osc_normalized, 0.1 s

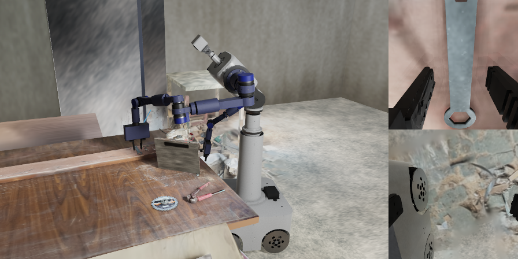R 227 -421 -327, 14 1 -99, -3 -100 -1, 82. L 734 187 45, 0 0 -100, -96 -27 0, 37. Base. Camera 609 2146 867, -11 -93 -34, -99 11 0

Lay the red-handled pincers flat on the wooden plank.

[0.000, 0.000, 0.000, 0.000, 0.000, 0.000, -1.00, 0.002, -0.001, 0.112, 0.000, 0.000, 0.000, 0.06, 0.000, 0.000, 0.000]
